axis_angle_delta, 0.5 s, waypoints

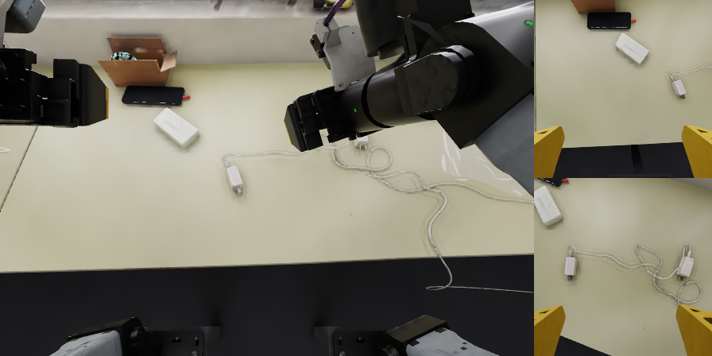R 316 -87 236, 51 21 -83, 38 -93 -1, 88. L 276 252 309, 49 0 -87, -2 -100 -2, 93. Camera 56 4 552, 45 0 -89, 0 -100 0

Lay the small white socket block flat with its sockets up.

right position: 6.6 13.1 -5.4; rotation: 0.29 -0.55 0.78 16.8; gripper: 8.6
